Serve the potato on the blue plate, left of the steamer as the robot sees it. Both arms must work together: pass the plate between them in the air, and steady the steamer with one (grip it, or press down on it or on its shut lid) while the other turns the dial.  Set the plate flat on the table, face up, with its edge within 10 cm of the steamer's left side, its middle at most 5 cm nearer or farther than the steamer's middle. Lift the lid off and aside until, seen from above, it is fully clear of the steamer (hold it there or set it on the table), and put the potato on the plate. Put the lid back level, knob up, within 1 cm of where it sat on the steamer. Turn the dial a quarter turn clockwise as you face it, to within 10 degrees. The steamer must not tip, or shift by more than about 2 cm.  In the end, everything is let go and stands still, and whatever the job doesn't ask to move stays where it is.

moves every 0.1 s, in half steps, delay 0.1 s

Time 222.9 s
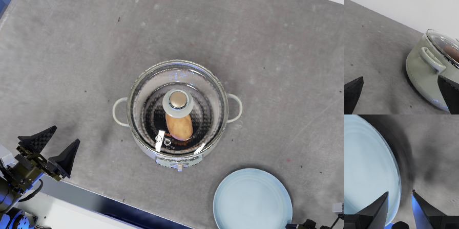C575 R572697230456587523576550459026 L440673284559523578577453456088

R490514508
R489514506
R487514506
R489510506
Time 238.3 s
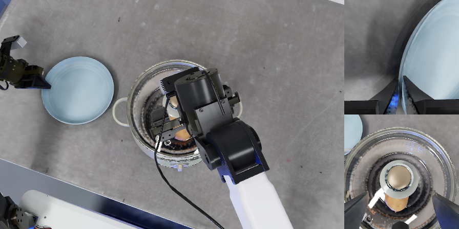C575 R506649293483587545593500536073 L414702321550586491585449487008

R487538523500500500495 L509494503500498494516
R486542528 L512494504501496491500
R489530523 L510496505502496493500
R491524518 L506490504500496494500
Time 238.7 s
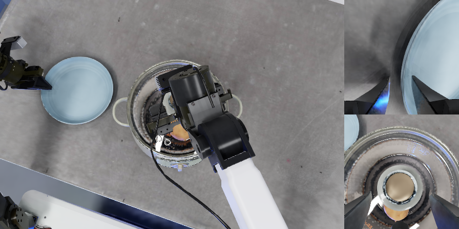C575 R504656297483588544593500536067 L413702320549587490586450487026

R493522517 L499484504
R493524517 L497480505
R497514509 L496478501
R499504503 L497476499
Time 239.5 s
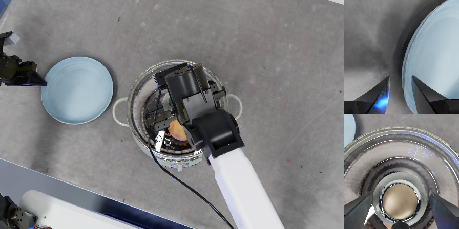C575 R503661300483588545593500536067 L411698322549587491586450488026

R500496500 L500480500
R500496500502500499460 L504486499
R500496500502500499460 L504488499
R500498500500500500460 L504490499
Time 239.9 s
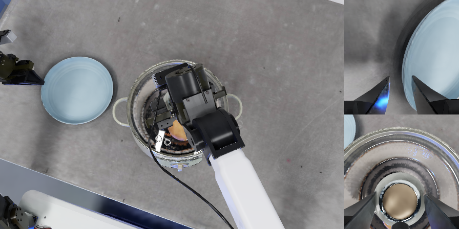C575 R503661300483588545593500536049 L410696322549586491586450488026

R498500501500500500460 L504490499
R500500500500500500460 L504492501
R500500500500500500460 L504492501
L503494501
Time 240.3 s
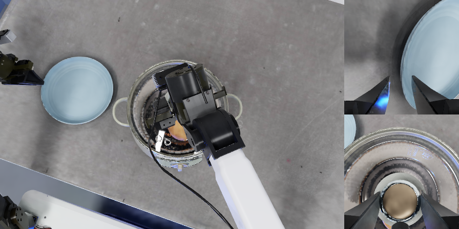C575 R503661300483587545593500536045 L410696322550586491585449488026

hold
hold
hold
hold
R500486500 L496478499500500500540
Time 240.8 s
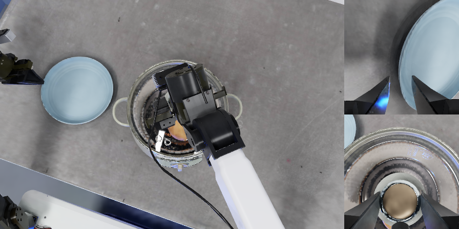C575 R503661300483587545593500536045 L410695322551586491585449488026

R500470500 L492456501501500502540
R501444497 L530438488500492506537
R504422499 L571434474498486511518
R525434487507506502490 L586444473498484511507
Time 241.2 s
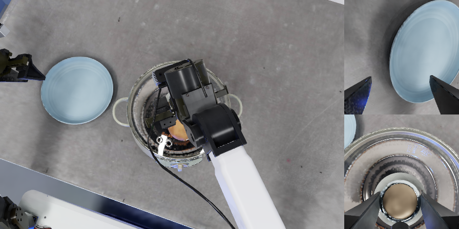C575 R503657299484589542593500536045 L413686321549587493586450490072

R545460472507510502490 L572458482498484511500
R561478461504514501490 L556468485498482511500
R544474479509512503490 L537480492497486509500
R541472484512510504490 L539478491499488509500
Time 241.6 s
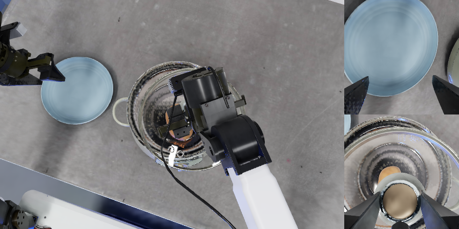C575 R512653292487590541595499531045 L428677316545589496589455497075

R545476478512510504490 L547476488498486511500
R559478468509514503490 L561466486500486513500
R542476482511510502490 L542476492501488510500
R541476484511510502490 L540480493501486510500
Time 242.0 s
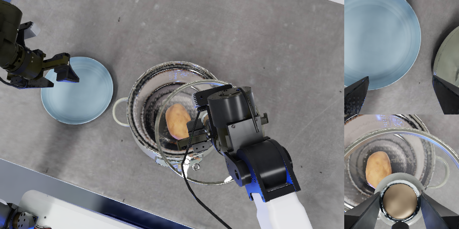C575 R521652285490590542597500525045 L438671313541591497591459502075

R547480478512512504490 L549480490499484511500
R560480465511514502490 L565472487499484511500
R542478482511510502490 L542480494501488508500
R541478484511508502490 L542486492501486510500
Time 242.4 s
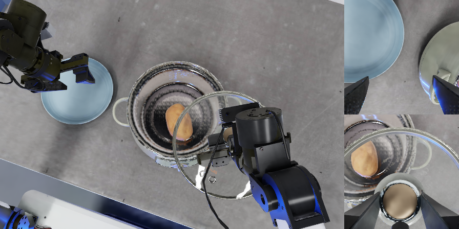C575 R531652278493590543598499517045 L448667310537593499593463508075

R547480478511510502490 L551488487500484513500
R560480465509512501490 L568482483502484512500
R544480479511508501490 L546488491501486510500
R541484478509508501490 L544494494501486510500
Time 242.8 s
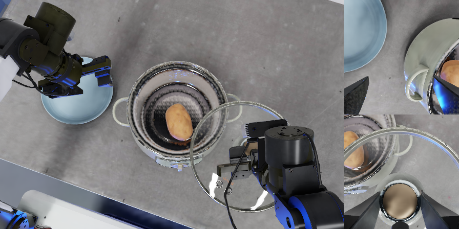C575 R540652272496589545599500510045 L459663307533594501594467513075

R547484471509508501490 L552498491500484513500
R560480465511510501490 L569496485500484513500
R543482477510508499490 L546500491501486510500
R541484478508506499490 L544504492501484510500
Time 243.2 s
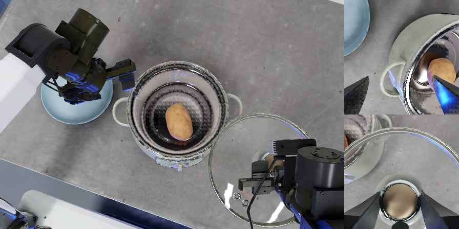C575 R550651265499589545600500503045 L470662304528596502594472519075

R548486473509508501490 L552506491502484512500
R561484463508510499490 L571508485502484512500
R542484475508506497490 L546508491501486510500
R539484476508504499490 L544510494501486510500
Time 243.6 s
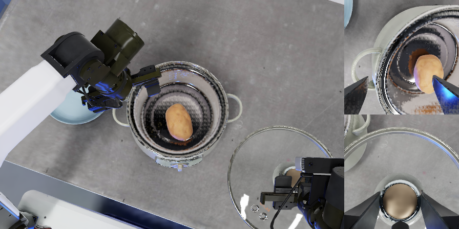C575 R559651258503589545600499496045 L482662300523597504594477525075

R545486472509506501490 L552512493502484512500
R558484466508510499490 L565516487503484514500
R543486477508506497490 L545514489502486512500
R513486496508498499490 L532512495503488509500
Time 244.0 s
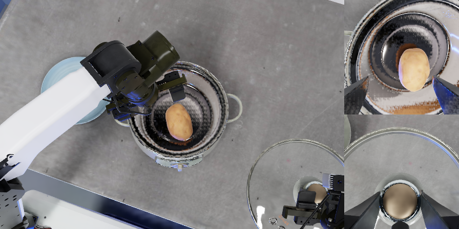C575 R569651251506589544599499488045 L493664297518598504593481531075

R496486508511494501490 L529510499503488509500
R495484510511496501490 L531512498503490509500
R498484511510498499490 L524512496503492508500
R499482511510498499490 L516510499503492508500
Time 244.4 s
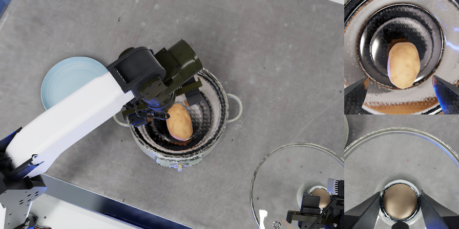C575 R569652249505589544599500489045 L500664295515599505592484535075

R499482511510498499490 L513510502504492507500
R499486511508498499490 L511510502504494507500
R501490508 L511510502504494507500
R501492504 L511510502503494508500
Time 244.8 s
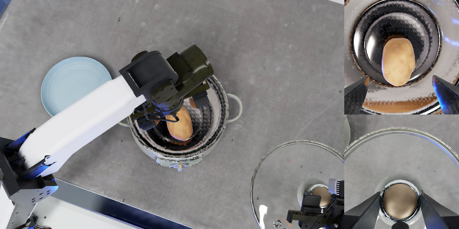C575 R569650250505588547599500490045 L503665294514599505592485537075

R501496502 L511510502503494508500
L505510503503496508500
L497508505504496505500
L496508508504496505500
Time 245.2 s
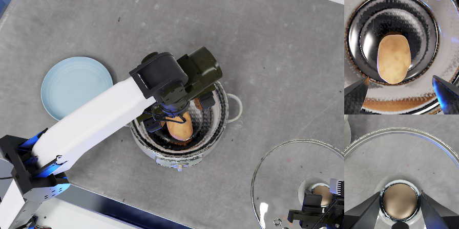C575 R570650251505588548599500490045 L505665293512599505591487538075

L497506509505496503500
L497504509505498503500
L497504509505498503500
L498500507
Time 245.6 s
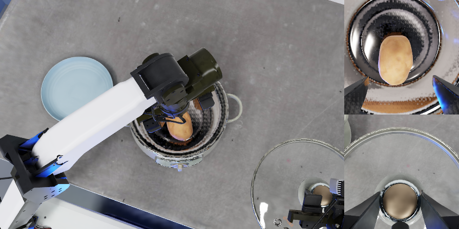C575 R570650251505588548600500490045 L505666294511599505591488539075

L499500504
hold
hold
hold
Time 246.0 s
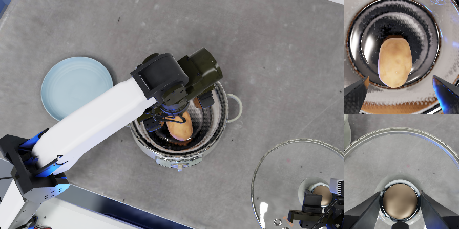C575 R570650251505587548600500490045 L505666294511599507591488539075

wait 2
L503514497497502505500
L504528492495504510500
L504554486489510518500
L502564482486512522500
L500550487489510518500
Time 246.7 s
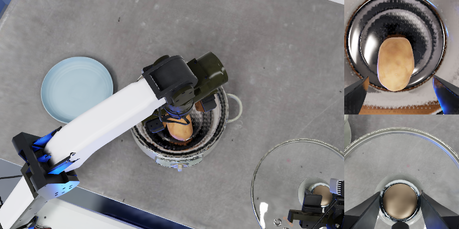C575 R570650251505587548600500490045 L506672294505600504593494537075

L497542491493506511500
L496536493497504503500
L501534497
L507516502
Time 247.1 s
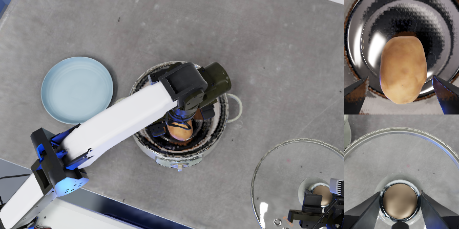C575 R570650251505587548600500490045 L505681292498600499594503534075

L504514501
L502514499
L502516499
L502516499
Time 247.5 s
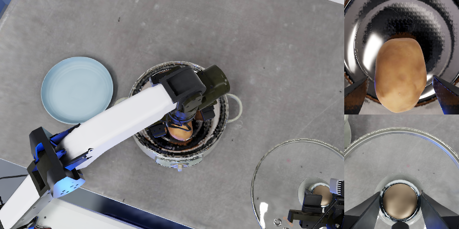C575 R570650251505587548600500490045 L505684292499600500594501534075

L502516499
L502514499
L501510497
L499504498500500500460
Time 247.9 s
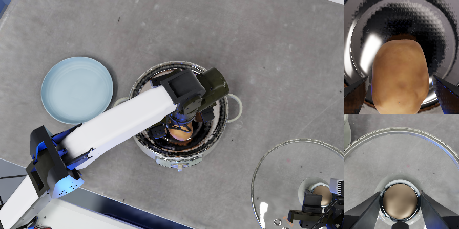C575 R569650251505587548600500490045 L505687292499600500594501534075

L500500500500500500460
L500500500500500500460
L502500499500502500460
L500500500498500501460
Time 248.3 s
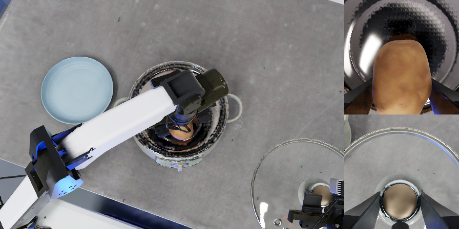C575 R569650251505587548600500490045 L505687292499600500594501534057

L499500498498500501460
L499502498
L499504498
L499504498
